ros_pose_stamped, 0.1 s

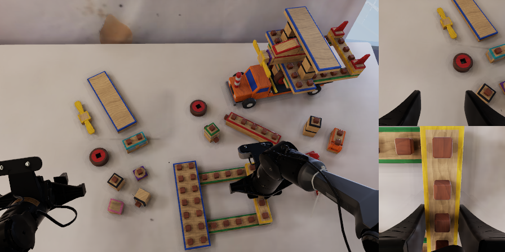R 257 -131 35, 0 0 -100, 14 -99 0, 31. L 239 338 189, 67 9 -73, 13 -99 0, 45. Camera 10 47 845, 48 0 -88, -1 -100 0
right_pose: {position: {x: 0.2572, y: -0.1306, z: 0.0347}, orientation: {x: -0.998, y: -0.071, z: 0.000, w: 0.001}}
right_gripper: {position: 0.0311}
left_pose: {position: {x: 0.2391, y: 0.3380, z: 0.1886}, orientation: {x: -0.929, y: -0.059, z: -0.364, w: 0.025}}
left_gripper: {position: 0.0448}

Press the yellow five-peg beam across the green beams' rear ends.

right_pose: {position: {x: 0.2543, y: -0.1326, z: 0.0270}, orientation: {x: -0.997, y: -0.071, z: 0.009, w: -0.003}}
right_gripper: {position: 0.0000}
left_gripper: {position: 0.0457}
